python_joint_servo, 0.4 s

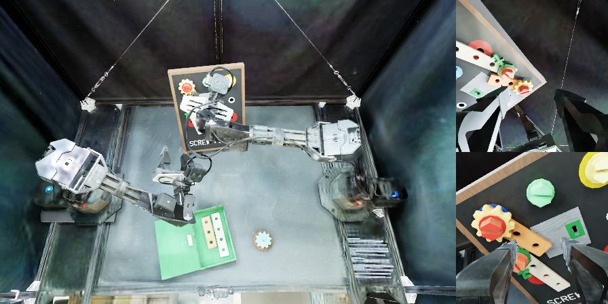R joints -7 26 -29 -60 78 108, 242 49 289, 87 13 -48, -8 -91 -40, 43. L joints -19 19 19 71 113 -93, 89 148 226, 98 17 1, -14 77 62, 45. Camera -286 -20 962, 44 -1 -90, -1 -100 0
right.servo_j([-0.127, 0.456, -0.502, -1.050, 1.356, 1.887])
right.gripper.move(0.043)
left.servo_j([-0.332, 0.331, 0.328, 1.240, 1.971, -1.629])
left.gripper.move(0.045)

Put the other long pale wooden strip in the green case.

right.servo_j([-0.098, 0.479, -0.517, -1.067, 1.386, 1.879])
right.gripper.move(0.049)
left.servo_j([-0.208, 0.524, 0.247, 1.377, 2.016, -1.967])
left.gripper.move(0.046)
